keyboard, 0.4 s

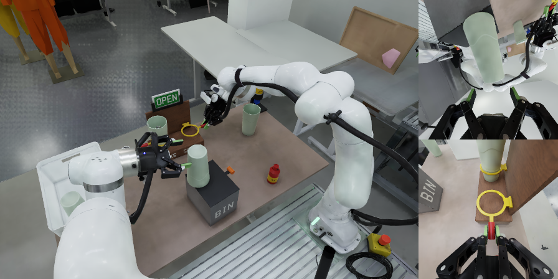R -13 886 958, -56 77 -30, -46 1 89, 17. L -70 651 568, 89 22 39, -35 -20 91, 83. Camera 982, 1 72 70, 100 -1 0

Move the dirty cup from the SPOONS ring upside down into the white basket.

R> x17 L> d7 r7 w2 k4 e3 j15
